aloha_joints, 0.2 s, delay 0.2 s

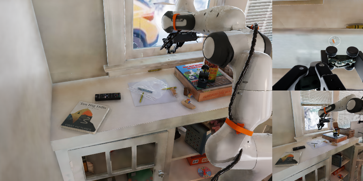R joints -38 27 14 -80 -5 126 -3, 694 -348 144, 29 -10 -95, 38 93 1, 38. Camera -165 555 714, 66 -49 -57, -60 -80 0
[-0.664, 0.472, 0.243, -1.396, -0.081, 2.192, -0.054, 0.44]

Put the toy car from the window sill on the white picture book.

[-0.619, 0.346, 0.262, -1.600, -0.090, 2.278, 0.007, 0.00]
